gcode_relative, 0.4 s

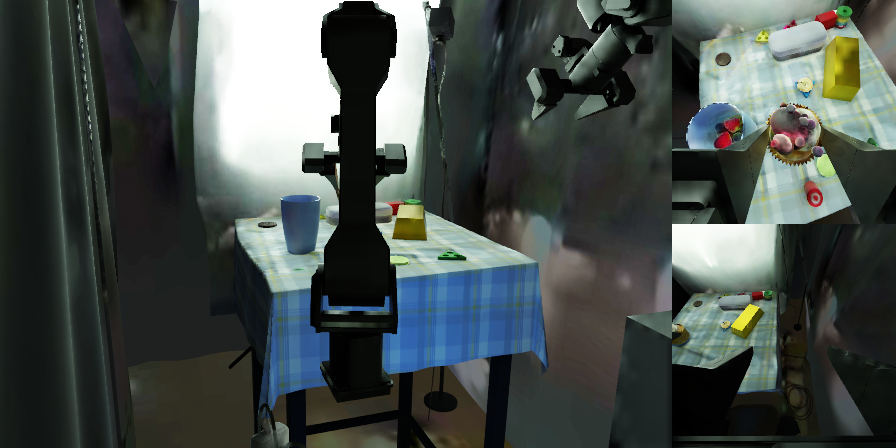R 348 -250 269, 75 0 -67, -1 -100 -1, 86. L 466 103 131, 54 -15 -83, -27 -96 -1, 52. Camera -508 422 308, 93 -27 -24, -28 -96 0

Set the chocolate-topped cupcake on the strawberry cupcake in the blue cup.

T2 G91 G1 X23.1 Y70.4 Z47.9 A0.0 B-0.1 C7.5 S11.4
